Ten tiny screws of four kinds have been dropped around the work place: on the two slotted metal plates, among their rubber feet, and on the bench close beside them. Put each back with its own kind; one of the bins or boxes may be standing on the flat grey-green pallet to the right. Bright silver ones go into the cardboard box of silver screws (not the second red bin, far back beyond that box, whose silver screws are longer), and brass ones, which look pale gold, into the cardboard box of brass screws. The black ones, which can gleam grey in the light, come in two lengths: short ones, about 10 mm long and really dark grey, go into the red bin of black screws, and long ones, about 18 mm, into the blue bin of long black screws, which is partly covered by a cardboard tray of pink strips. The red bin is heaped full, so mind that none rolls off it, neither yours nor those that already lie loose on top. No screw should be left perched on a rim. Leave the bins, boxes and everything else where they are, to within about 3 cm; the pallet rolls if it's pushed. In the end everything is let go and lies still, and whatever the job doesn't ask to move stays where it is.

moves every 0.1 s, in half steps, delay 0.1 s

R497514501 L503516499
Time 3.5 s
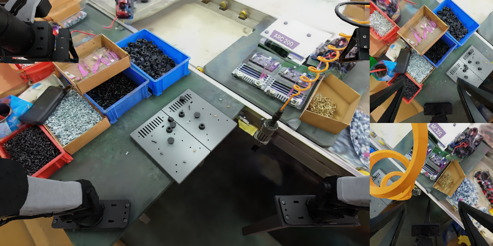C558 R605581344498590544600502501098 L426580341500589547600498503098

R496530500 L505530498499502502500
R480544503497506503475 L522548487494516509475
R464542505496512505475 L540548481493528517475
R447534509498518506462 L555542476494540521463
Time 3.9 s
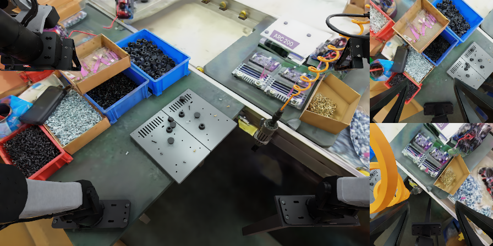C558 R602589344496592538600504500074 L429588340501591542600500497073

R444534510496522505475 L558538473493542523475
R445534508496526505463 L557538471492542525463
R446534511493530506475 L557542469490542524475
R446538511493530506486 L556544466489542523487
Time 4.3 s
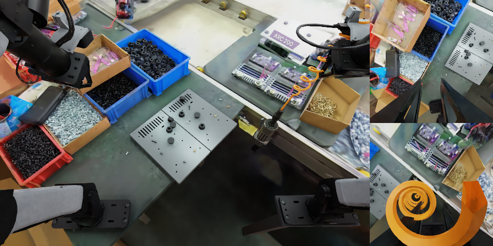C558 R591596344495594534600507494025 L441595336502593537596509472025

R445542513491532505500 L554544468489542522500
R445548513490532504500 L554544468489542522500
R445546515490532504500 L554544466490544520500
R445546515490530504500 L554542466490544520500
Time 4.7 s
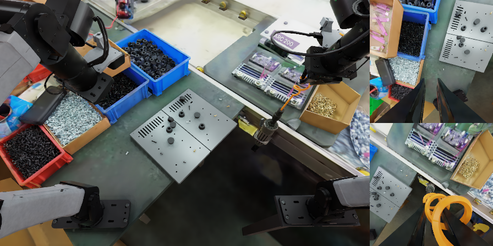C558 R580603345496596527598509483024 L452603331501596529584515448024

R445546513490530504500 L554542468491542518500
R444548510488530504500 L554544468489542517500
R444550510488530502500 L556548468487544516500
R442550509488530502500 L556552468485544516500
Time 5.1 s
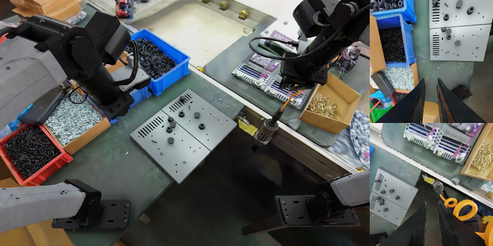C558 R570610346496598520596510472024 L462610325501597524568517429024

R442548511488530502500 L556552468485544516500
R442546511489528500500 L556552468486544514500
R442544511489528500500 L556550468486546514500
R438538514491528501500 L558552467487546512500
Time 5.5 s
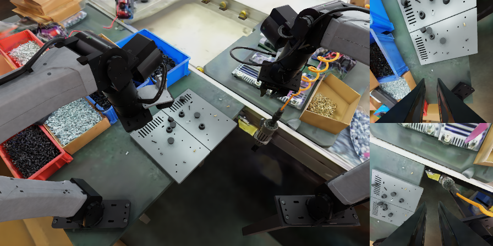C558 R559620346498599512592506461024 L473618320499599517547515413024

R438534516493528502500 L559552465485548511500
R436534515492528503500 L559552465484548509500
R433536512490528503500 L559552465484548509500
R432538510490526503500 L560552462483548506500
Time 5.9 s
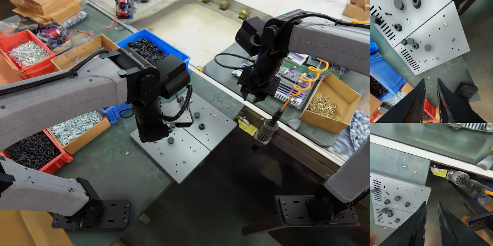C558 R549627348499600506587504451024 L484626317498599512523512404024

R432540510488526502500 L561552460483550506500
R453526505493520502500 L539536468486536503500
R460522503491518501500 L533532470486532503500
R465518501491516501500 L532528474487530501500
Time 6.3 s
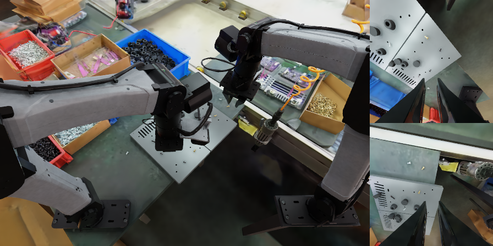C558 R540633350498600503582503443024 L493632313499600507503507400024

R460520503491516501500 L533532472486530503500
R471518497492512499500 L525524475488524504500
R477518493493510497500 L521514478491516501500
R481512494494508498500 L517508483494512500500
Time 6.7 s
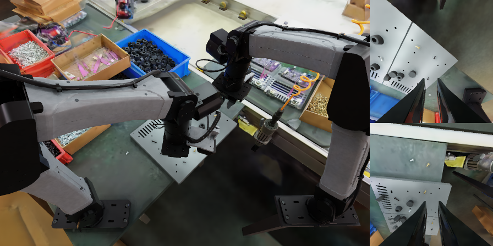C558 R535636350497600500578502438024 L497637310498600503491503400024

R479512498494506498500 L517508483494508500500
R482512497495504496500 L515508484493508502500
R484512498495504496500 L515508484493506502500
R484512496495504496500 L514506486493506502500
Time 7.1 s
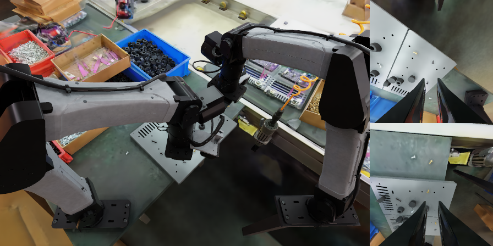C558 R532638351497600499577502436024 L499639309498600503488502401024

R486510497495504496500 L514504486493504502500
R489510496495502496500 L513502488493504502500
R493508495 L509500488495504502500
R498504493 L504500489
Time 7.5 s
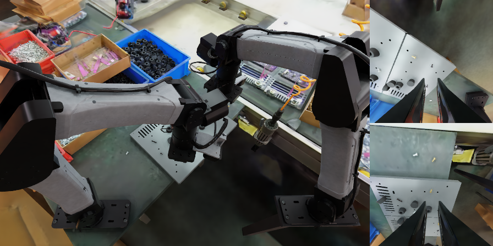C558 R530640351497600499577501436024 L501640308498600502486502401024

R500502494 L502498490
R500502494 L499498491
R500502494 L499498491
R500502494 L499498491
R500502494 L497498490
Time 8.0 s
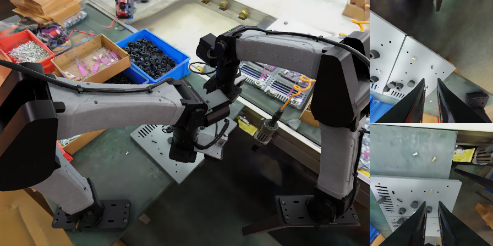C558 R529640351498600499576501436024 L502640308498600502486502401024

R502502494 L495498491
R503502497 L494498493
R503500497 L495500496
hold
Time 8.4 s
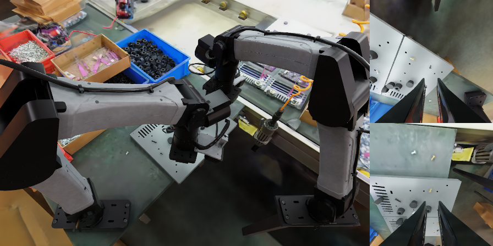C558 R530640350499600497576499435024 L501639307497600500485500401024

hold
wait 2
R498522506 L502524501
R495540507 L501544503
R494554509 L503558503501502498500
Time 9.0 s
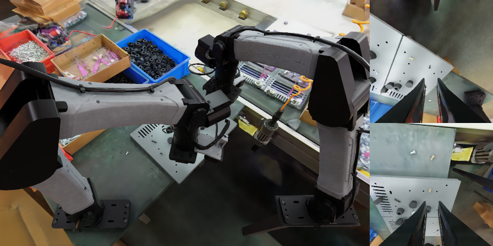C558 R529641351499600497576499435024 L502641307497600500485500401024

R499558504 L501558503
R499552502 L505548504
R499542502 L506538507
R499534504 L504532506
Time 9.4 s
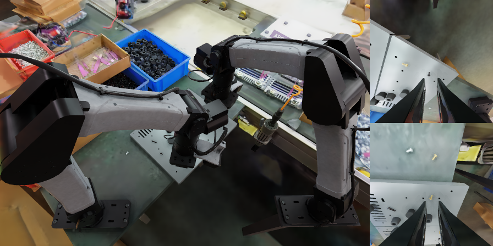C558 R529648351499600496576498435024 L501648307496600499484499401024

R499530502 L501526503
R502528501 L501524503
R503530499 L499526502
R503526497 L497524501
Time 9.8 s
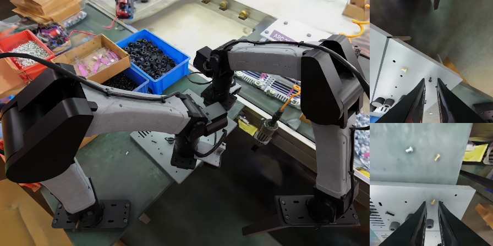C558 R529651351499600497576499435024 L502651307498600500484500401024

R503522499 L496518500
R503516497 L496512500
R503514497 L496510500
R503514497 L496510500
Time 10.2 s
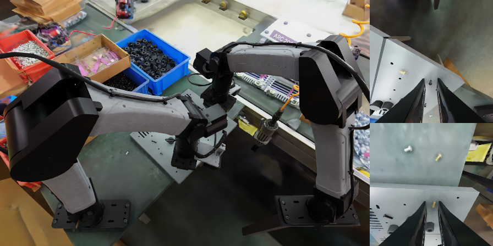C558 R528652352498600497576500435024 L502652307497600500484500401024

R504514495 L496512500
R504510495 L496510499
R503506497500502500476 L494506498500500500476
R503502497500502500476 L494502498499500502476
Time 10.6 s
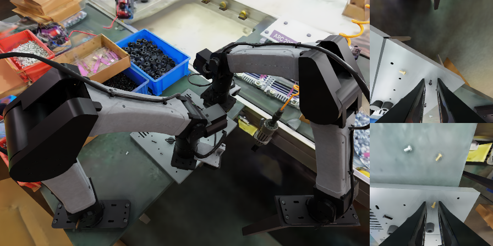C558 R528652352498600498576501435008 L502652308498600501484500401007

R510498491497502497492 L493498497499500502493
R500500500500500500495 L500500500500500500500
R500500500500500500495
R500500500500500500495
hold
R500482500 L500482500
R501464498 L500464500
R504442500 L494442500500496500496
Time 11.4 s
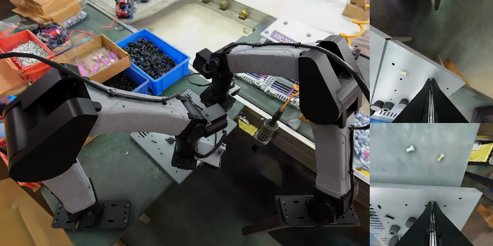C558 R528652352498600498576500435005 L502652307498600500484500401004

R507422505 L493424502501492498496
R528416511 L465428501501482496496
R552416514 L438440499501474498496
R576420515 L413460496500466500496
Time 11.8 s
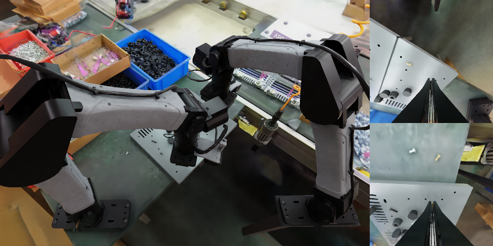C558 R530646352499600496576498435005 L500643308500600501488501401004

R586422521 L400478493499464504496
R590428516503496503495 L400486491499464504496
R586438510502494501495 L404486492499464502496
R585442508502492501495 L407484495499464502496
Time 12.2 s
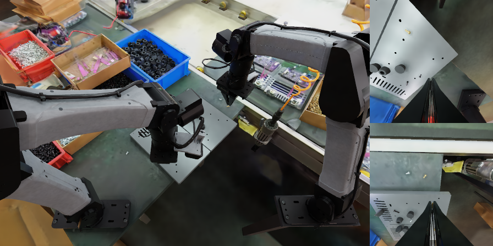C558 R543639356499600497574499433005 L485641307499600500505500400004

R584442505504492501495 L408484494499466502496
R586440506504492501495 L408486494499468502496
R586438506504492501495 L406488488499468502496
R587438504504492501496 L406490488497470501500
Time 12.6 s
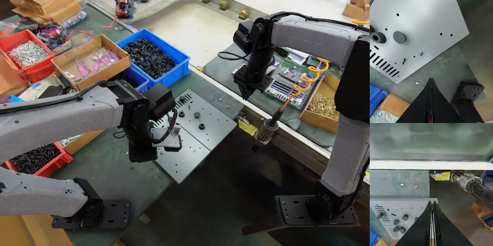C558 R556634359499600496574498433005 L470639308499600501524501403000

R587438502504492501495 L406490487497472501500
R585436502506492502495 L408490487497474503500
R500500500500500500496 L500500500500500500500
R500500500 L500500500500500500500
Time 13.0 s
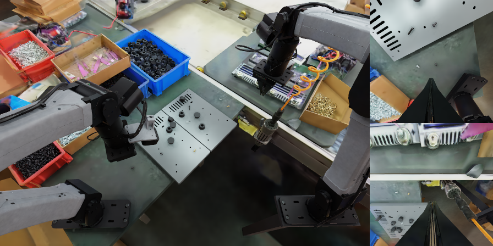C558 R569631360499600495573497432005 L458638308499600500540501408000

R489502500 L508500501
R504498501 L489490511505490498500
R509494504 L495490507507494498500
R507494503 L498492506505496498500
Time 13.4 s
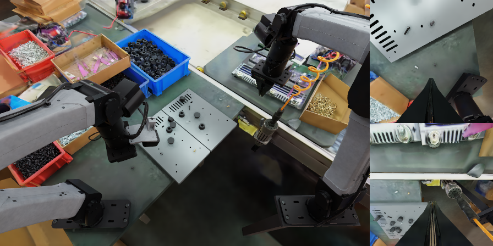C558 R566632359499600495575497433005 L459640307499600498537499407000

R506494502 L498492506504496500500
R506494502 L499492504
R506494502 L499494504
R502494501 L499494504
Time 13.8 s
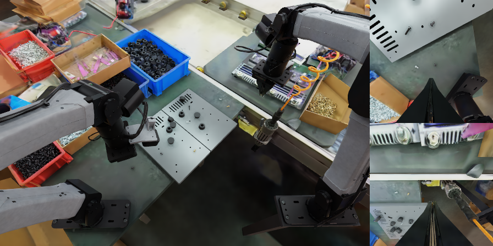C558 R567632359499600495574497433005 L459639308500600499537500407000

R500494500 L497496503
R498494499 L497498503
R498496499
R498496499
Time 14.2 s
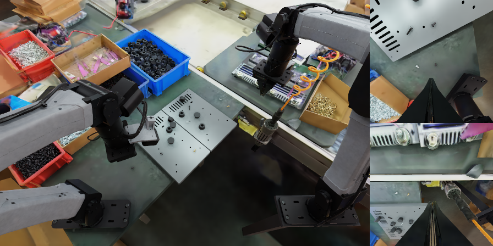C558 R567632360499600495574497433005 L459639308500600500538500407000

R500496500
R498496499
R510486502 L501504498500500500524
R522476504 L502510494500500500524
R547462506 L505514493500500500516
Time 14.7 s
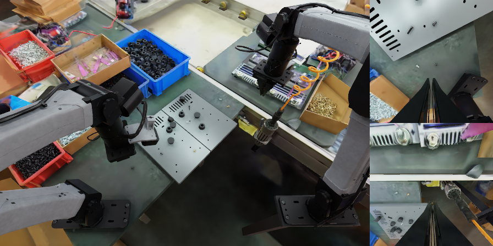C558 R568632360499600494574497433005 L459639308499600500538501408023

R564448506 L504520491
R573438505 L503526488497500501500
R575434500 L504530484
R575438495 L505530487497500501500
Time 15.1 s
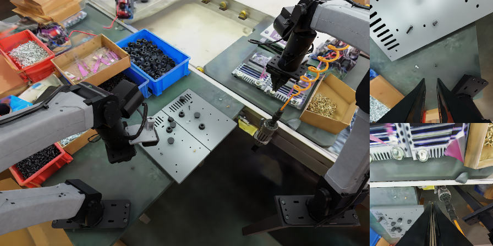C558 R579626361498600494572498431005 L459641307499600500540501408023

R575446491502494501496 L505530487
R579460490502494501496 L503530486497498501500
R582470489502494501496 L503530486
R581482491504494500496 L503532488
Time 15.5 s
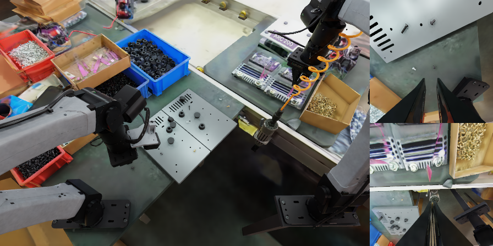C558 R593621360497600494572498431005 L460643306499600500541501409023

R579490495504492500496 L502532490
R573510495504492500496 L502532490
R570530498503492499496 L503532493
R567544499503492499496 L503532493
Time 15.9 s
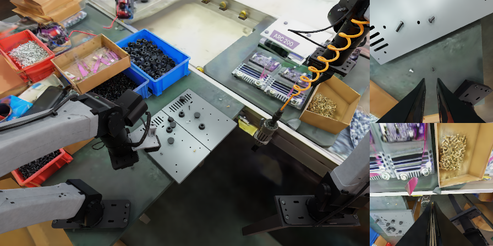C558 R606622358497600494572498431005 L460646306499600500541501409023

R565548504506494500496 L500532494
R567550509507494498496 L501546492
R567554511507494498496 L501560492
R563554514507494498496 L500558494
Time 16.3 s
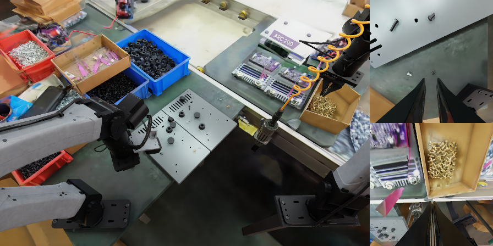C558 R617630357496600496572500431005 L460651305499600499541500409023

R559558513504494500496 L503544497
R545554511502494501496 L506526502
R534554511 L504518500
R524550510 L500516494
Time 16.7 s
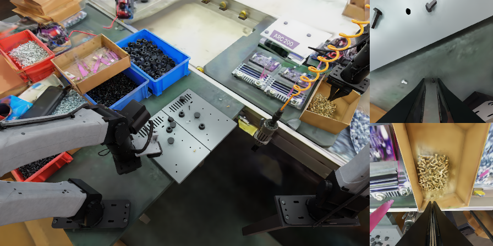C558 R625636357497600498573501432005 L460655306499600500541501409023

R520546508 L498516488
R517544507 L496516488
R515540506 L497516486
R511536504 L498512488
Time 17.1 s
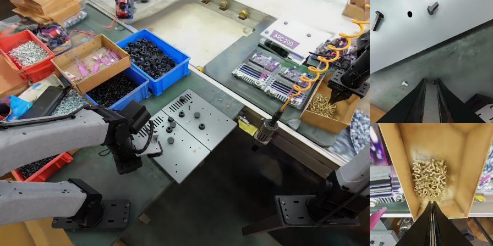C558 R628640358497600498574501432005 L460656305499600500541500409023

R509534504 L500506494
R506534502 L500506496
R503530503 L500506496
R501526503 L500506496
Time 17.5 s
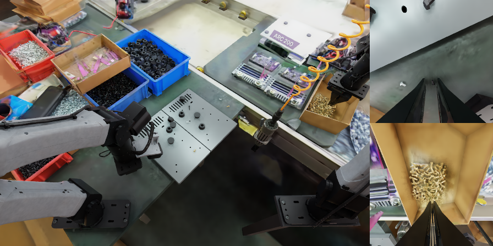C558 R629642358497600499574501433005 L460656305499600500541501409023

R501522503497500501514 L500500496498500499476
R502520501497500501512 L500496496498500499476
R500520500497500503509 L500496496498500499493
R500516500 L500496494
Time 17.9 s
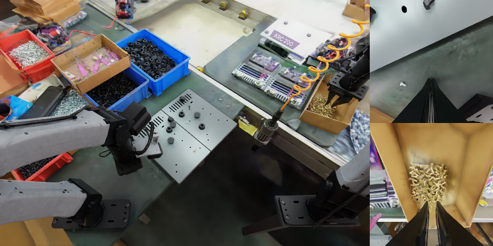C558 R629644358497600499574501433016 L460656305499600500541501409004

R500512500 L500496494
L500496496
L500496494
L500496494
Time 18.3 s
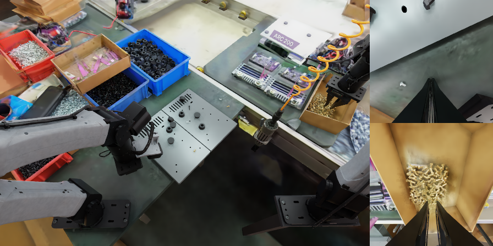C558 R629645358497600498574501433016 L460656305498600500541501409004

L500498496
hold
hold
hold
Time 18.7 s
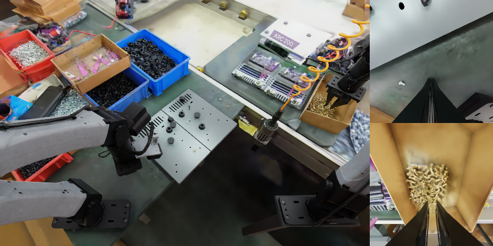C558 R629645358497600498574501433016 L460656305498600499541500409004

hold
hold
L500482500
L500464500
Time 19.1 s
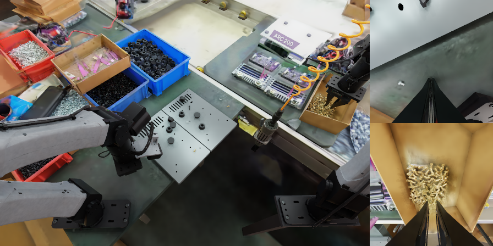C558 R629645358497600498574501433016 L460656304499600499541499409004

L495440502500496500497
L491426505502492501497
L462438502499484502497
L433456495497476503497
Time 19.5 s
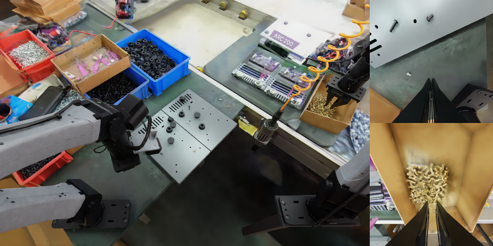C558 R629645358497600498574501433016 L460646306501600502544501410004

L413470491494472504497
L413476491494478504497
L416478495495482502497
L417476497497484501497
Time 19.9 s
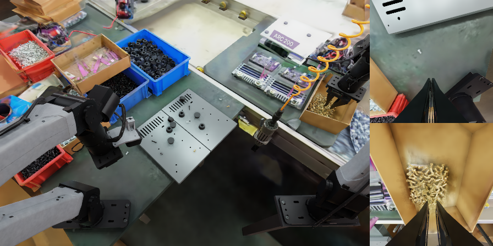C558 R629645358497600498574501433016 L445642305499600499562500421004

L418474502499486502497
L419474504500488500497
L420474507500488500497
L419476509500488500497
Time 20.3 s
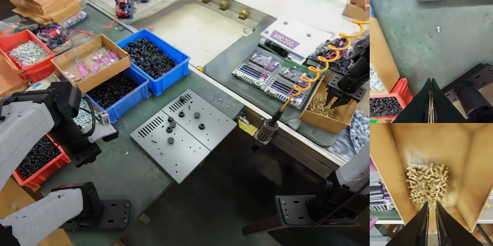C558 R629645358497600498574501433016 L431639305500600499574499433004

L418478511500488500497
L418478513500488500497
L417482514500488500497
L416486516500486500497
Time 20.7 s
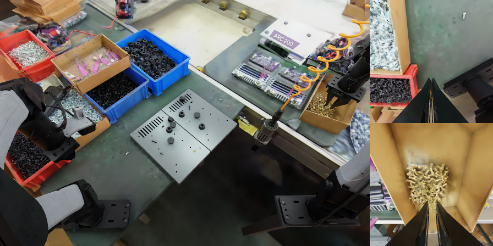C558 R629645358497600498574501433016 L417636305500600498583499444004

L415492520500484500497
L411494523501484503497
L409494529503482503497
L407494530505480504497
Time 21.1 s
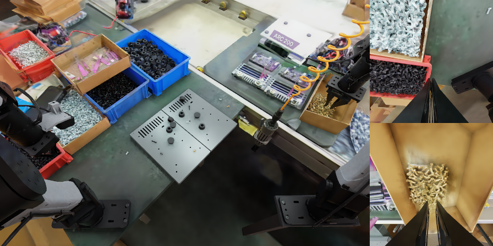C558 R629645358497600498574501433016 L405635307502600496589496455004

L432496525504488506497
L438498525503488503497
L446498522503490503497
L442498522501486503497
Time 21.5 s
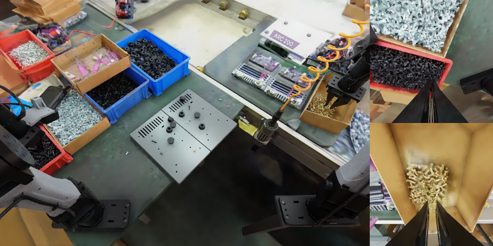C558 R629645358497600498574501433016 L395635310502600497592498462004

L453500516501488503497
L462504515501490503497
L466510515501492503497
L467512513501492503497
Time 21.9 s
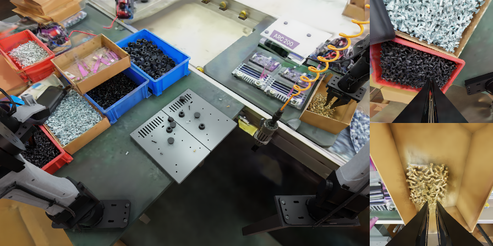C558 R629645358497600498574501433016 L390635312502600497594497466004

L467512513501492503497
L467510513503492503497
L466508515503492503497
L467510513503492503497
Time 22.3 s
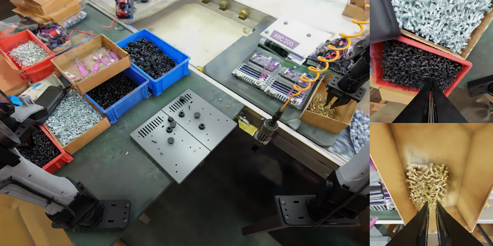C558 R629645358497600498574501433016 L388637313502600497595497469004

L471508512501492503497
L478506511501494503497
L481502510
L484502509503498503514
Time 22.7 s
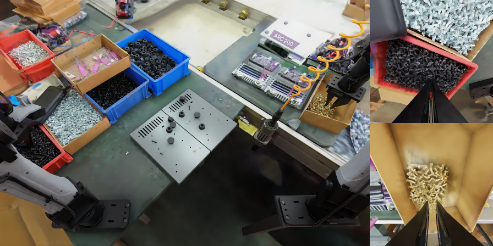C558 R629645358497600498574501433016 L386638313502600497596497471004

L484500507501498503513
L484502507501498503509
L487502506
L490502503
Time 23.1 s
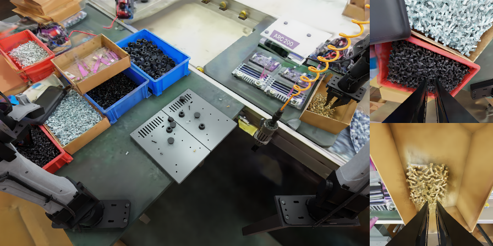C558 R629645358497600498574501433016 L385638314501600498596498471016

L496500500
hold
hold
hold
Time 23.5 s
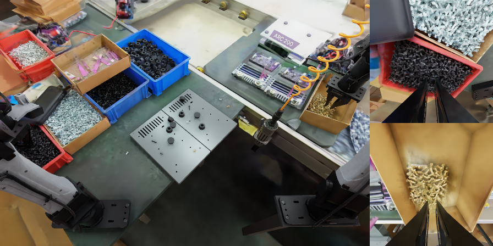C558 R629645358497600498574501433016 L384638314501600498596498472016

hold
R496484500 L508490501500502500500
R489470500 L517482500500504500500
R471448503501504498508 L540480503500518500508
R456428508503508497508 L559480502500528500508
R442416511505512498500 L578482505500540500500
